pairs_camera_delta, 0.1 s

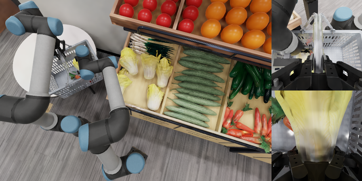R -351 -116 1166, -14 39 91, 86 -41 31, 61. L -451 -207 949, 25 69 68, -87 47 -17, 18. Camera 1331, 0 -33 -94

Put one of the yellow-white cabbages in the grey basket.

R: position x=+0 y=+4 z=+5 rotation rx=-0.2 ry=+0.1 rz=+0.0 grip=-40 | L: position x=+0 y=+0 z=+0 grip=-17
